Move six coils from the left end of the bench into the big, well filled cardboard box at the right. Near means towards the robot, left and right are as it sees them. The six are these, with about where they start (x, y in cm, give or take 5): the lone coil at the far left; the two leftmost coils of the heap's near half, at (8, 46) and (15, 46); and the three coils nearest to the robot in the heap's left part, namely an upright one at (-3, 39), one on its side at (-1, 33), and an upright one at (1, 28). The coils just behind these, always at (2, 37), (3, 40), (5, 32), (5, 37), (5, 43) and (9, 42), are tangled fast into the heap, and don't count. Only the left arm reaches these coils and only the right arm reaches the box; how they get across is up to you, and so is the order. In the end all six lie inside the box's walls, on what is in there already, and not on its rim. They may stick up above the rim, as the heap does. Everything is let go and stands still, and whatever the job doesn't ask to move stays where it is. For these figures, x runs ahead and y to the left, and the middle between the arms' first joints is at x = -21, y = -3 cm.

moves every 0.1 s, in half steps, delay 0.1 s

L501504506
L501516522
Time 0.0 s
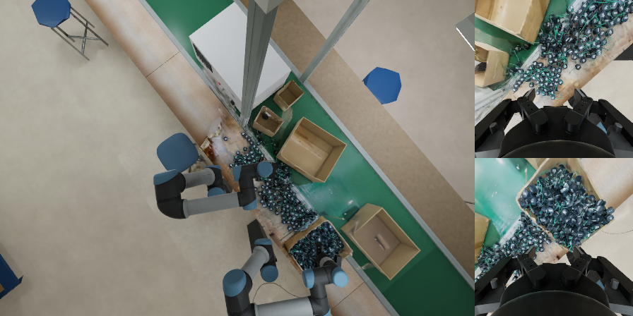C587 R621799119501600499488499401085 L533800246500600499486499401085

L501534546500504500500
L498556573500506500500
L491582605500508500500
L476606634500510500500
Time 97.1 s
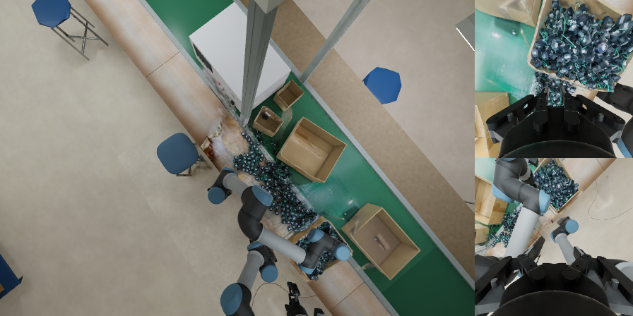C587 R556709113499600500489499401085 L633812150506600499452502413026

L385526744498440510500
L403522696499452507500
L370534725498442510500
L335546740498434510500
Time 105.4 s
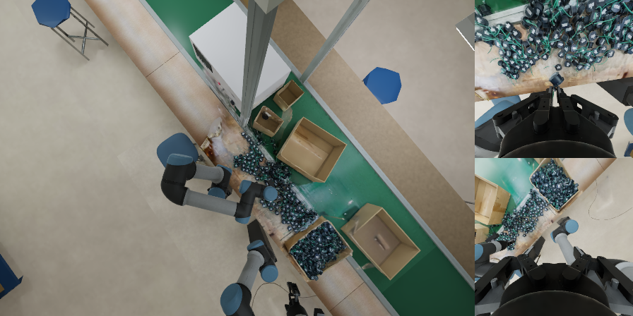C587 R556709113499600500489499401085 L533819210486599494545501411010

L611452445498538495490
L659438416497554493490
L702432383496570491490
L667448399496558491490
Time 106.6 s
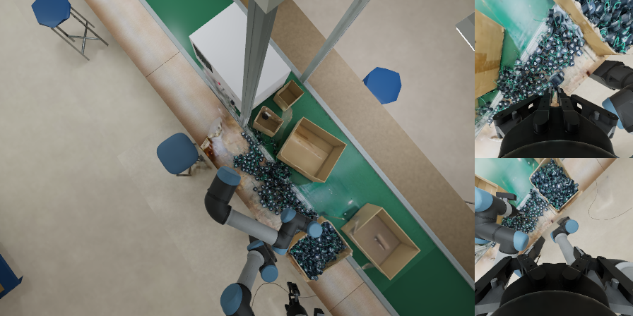C587 R556709113499600500489499401085 L593806168493600499472497404010

L646538323498562492490
L646556301498568492490
L638570292498570492490
L607560334499556494490
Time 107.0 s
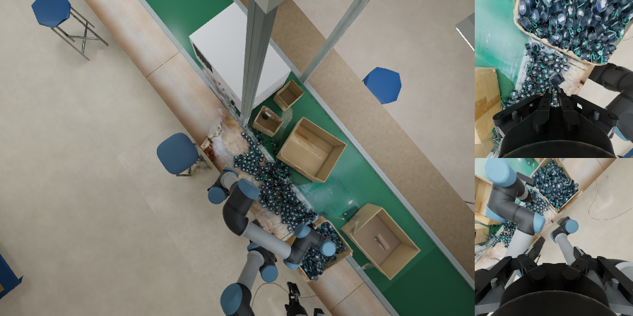C587 R556709113499600500489499401085 L612812144496600500446498416010

L600570329499556494490
L586572337499552494490
L574570349500548496490
L558560377498538496490
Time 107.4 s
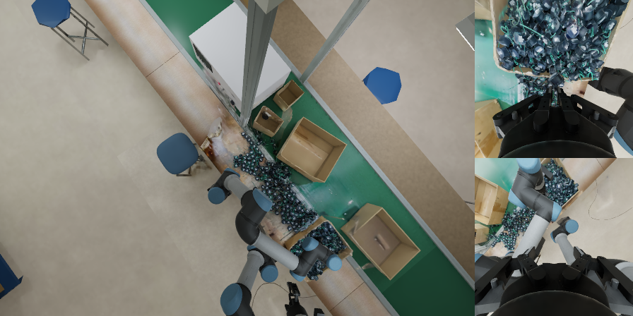C587 R556709113499600500489499401085 L624820124499600500428499431010

L539542416499526498490
L523526450499516498490
L512514473499508498490
L507508486
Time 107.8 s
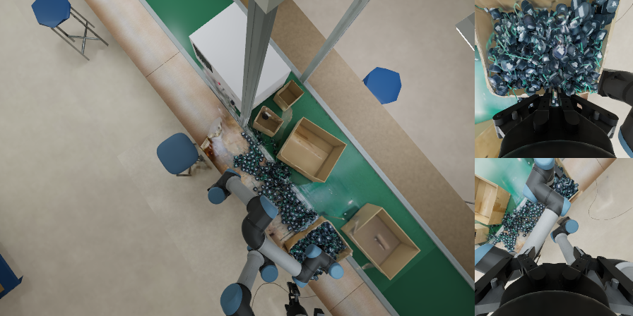C587 R556709113499600500489499401085 L629825114499600500421500439010

L503504492
L503504497
hold
hold
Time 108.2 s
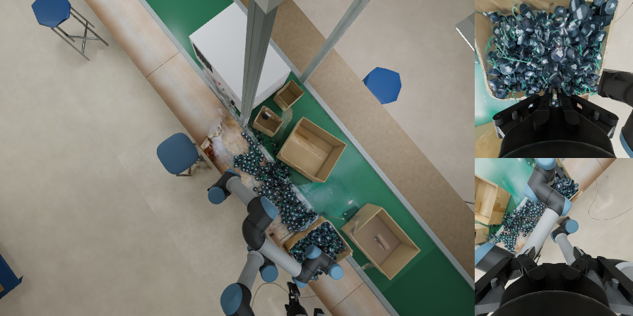C587 R556709113499600500489499401085 L629825113500600500420500440010

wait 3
L498502501
L498504501
L498506501
L498508501
L498508501
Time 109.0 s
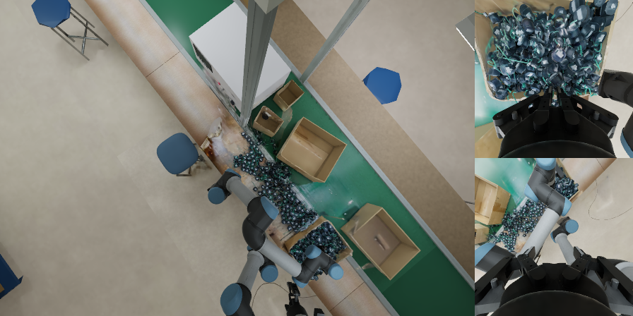C587 R556709113499600500489499401085 L629826113500600500420500440010

L498510501
L498510501
L498510501
L500510500
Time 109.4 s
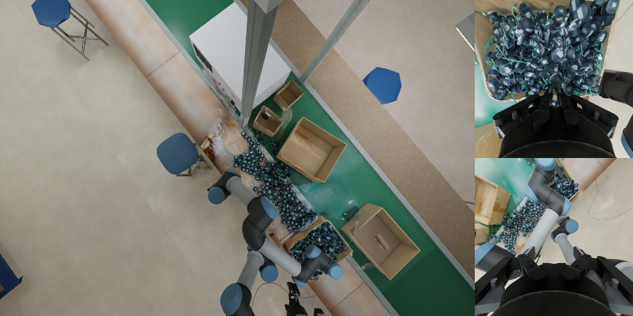C587 R556709113499600500489499401085 L629826113500600500420500440010

L500510500
L500510500
L498512501
L498512501
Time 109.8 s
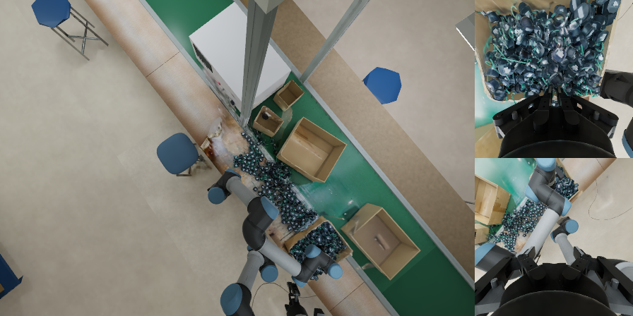C587 R556709113499600500489499401085 L629827113500600500420500440010

L498512501
L498510501
L498510501
L498510501
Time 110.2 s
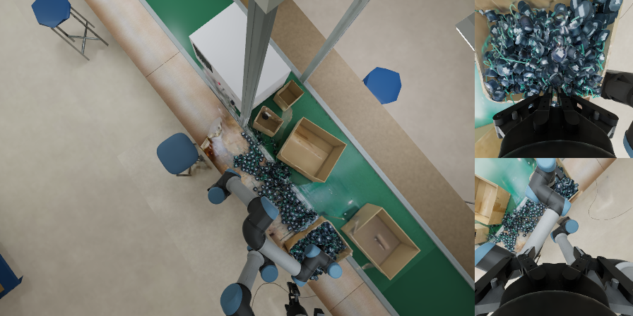C587 R556709113499600500489499401085 L629828113500600500420500440010

L498510501
L498512501
L498512501
L498512501
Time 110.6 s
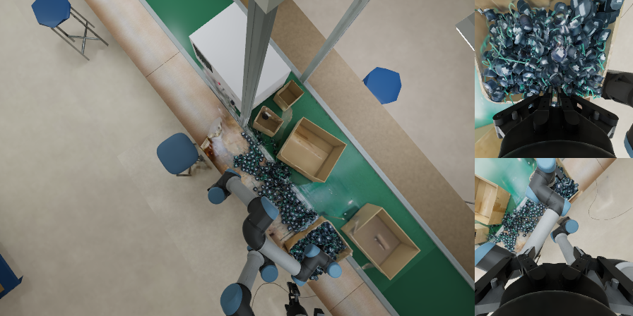C587 R556709113499600500489499401085 L629829113500600500420500440010

L500512500
L500510500
L500510500
L498508501
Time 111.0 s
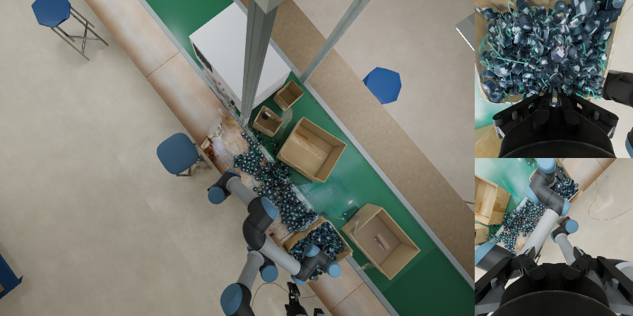C587 R556709113499600500489499401085 L629830113500600500420500440010

L498508501
L498510501
L498510501
L498510501
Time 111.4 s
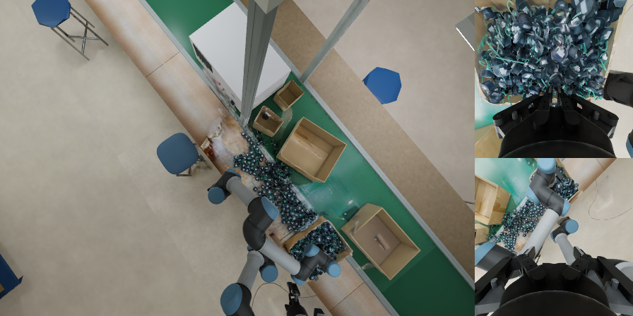C587 R556709113499600500489499401085 L629831113500600500420500440010

L498510501
L498510501
L498512501
L498512501
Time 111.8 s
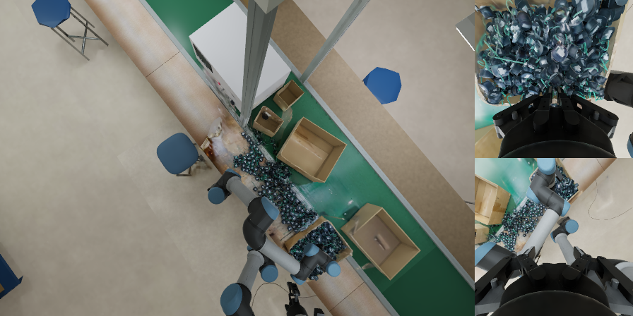C587 R556709113499600500489499401085 L629832113500600500420500440010

L500500500
hold
hold
hold
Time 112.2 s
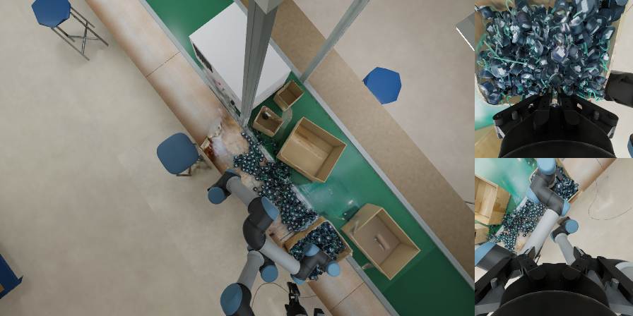C587 R556709113499600500489499401085 L629832113500600500420500440010

hold
hold
L498498501500500500519
L498498501500500500519
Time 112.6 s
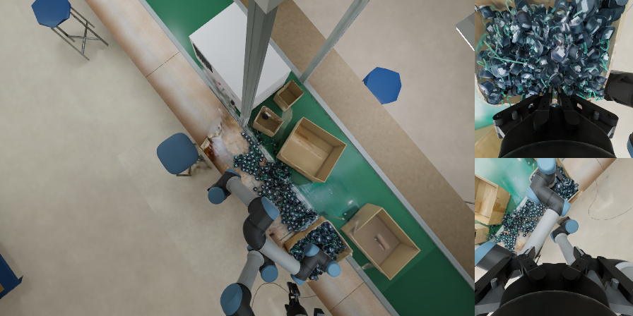C587 R556709113499600500489499401085 L629832113500600500420500440010

L500498500500500500519
L500498500500500500519
L500460500499500498512
L500422500
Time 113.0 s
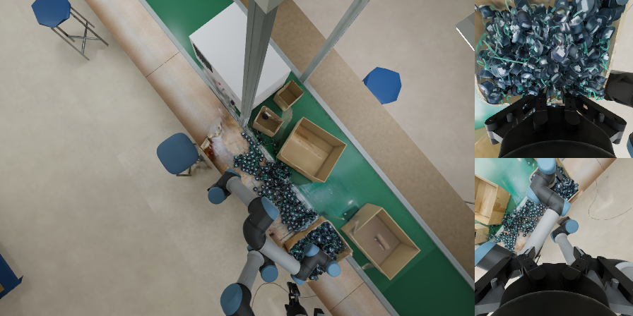C587 R556709113499600500489499401085 L629832113500600500420500440029

L487382519499500498540
L472350539499500498540
L452342568499500498540
L457376564499500498540
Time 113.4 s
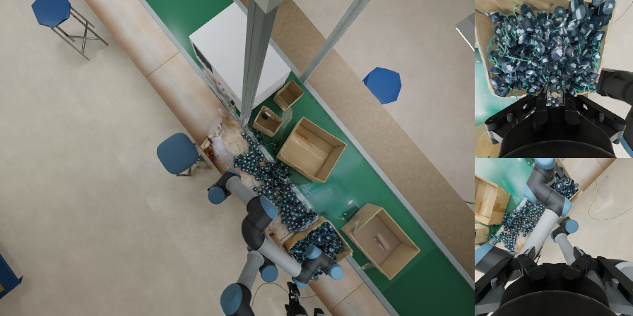C587 R556709113499600500489499401085 L627819116500600500420500440040

L447382581499500498540
L458418563500500500531
L469442547500500500517
L481464531500500500516
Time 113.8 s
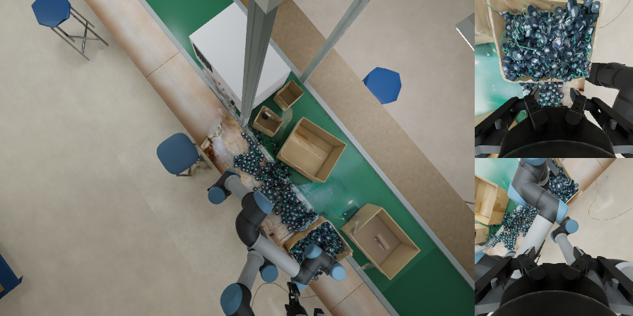C587 R556709113499600500489499401085 L622806124500600500420500440077

L490480518500500500508
L494488511
L497492508
L498494505
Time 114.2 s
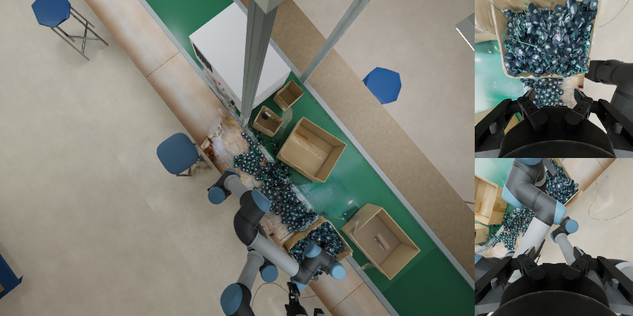C587 R556709113499600500489499401085 L620804125500600500420500440085

L499496503
hold
hold
hold
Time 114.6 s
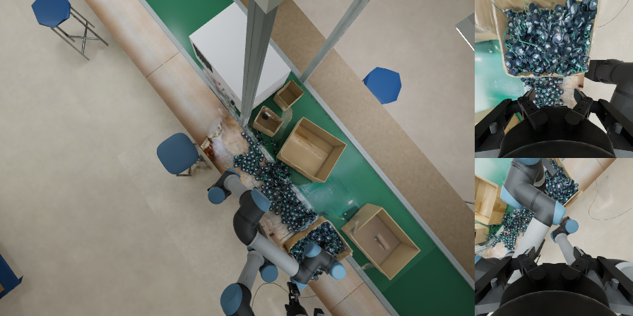C587 R556709113499600500489499401085 L620803126500600500420500440085

hold
hold
hold
hold
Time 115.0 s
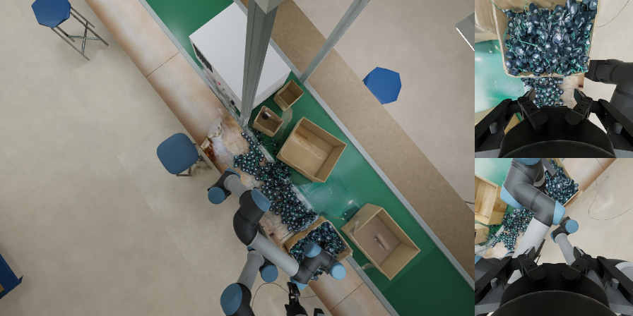C587 R556709113499600500489499401085 L620803126500600500420500440085

hold
hold
hold
hold
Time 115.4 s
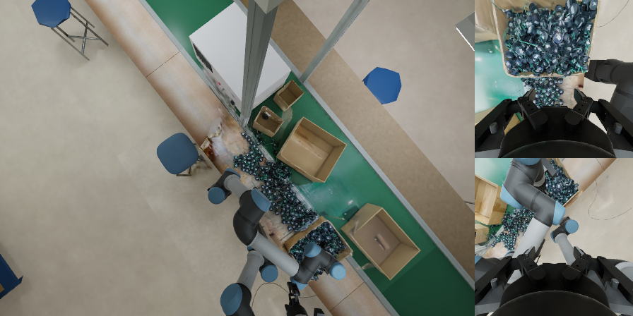C587 R556709113499600500489499401085 L620803126500600500420500440085

hold
hold
hold
hold
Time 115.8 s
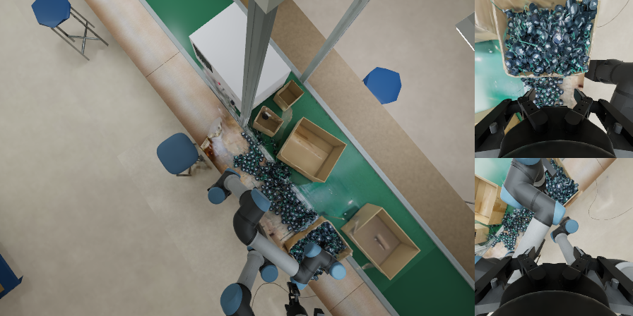C587 R556709113499600500489499401085 L620803126500600500420500440085

done
